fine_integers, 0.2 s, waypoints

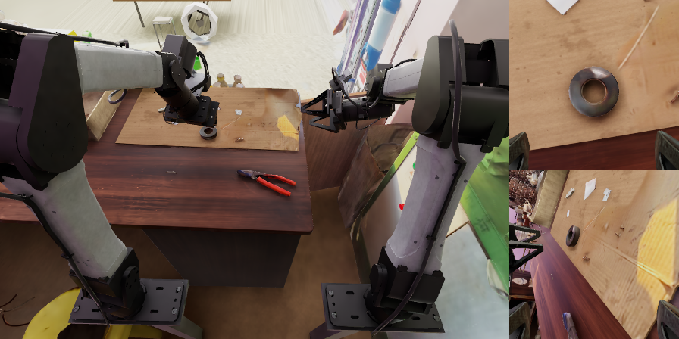R 447 -144 94, 23 90 -37, 36 -43 -83, 83. L 427 159 90, 46 -8 -88, -19 -98 0, 83. Camera -96 -8 543, 62 2 -79, 2 -100 -1
44664,-14374,9413,-19643,-2208,-4808,8250,42670,15878,9031,29950,-2850,7461,8274

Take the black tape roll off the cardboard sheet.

44722,-14335,9398,-19676,-2288,-4904,8296,44300,15599,4371,30027,-2744,7269,8362
